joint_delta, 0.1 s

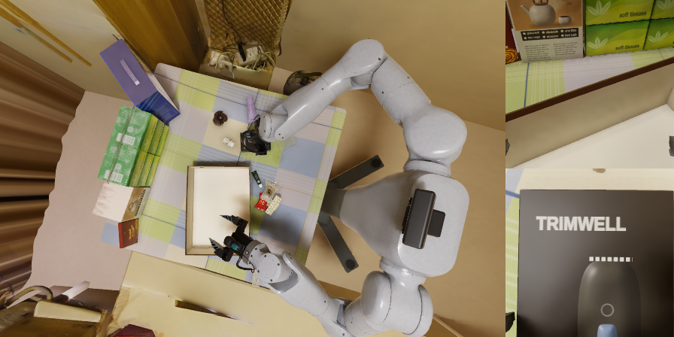R joints -34 -42 4 -96 111 44 -45, 424 -155 49, 23 8 -97, 32 -95 0, 82. L joints 96 -55 -83 -127 -52 52 28, 461 199 223, 82 -12 -56, -15 -99 0, 83. Camera 384 30 1134, 2 -6 -100, -96 -28 0

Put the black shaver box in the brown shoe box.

R520490460518498480522500
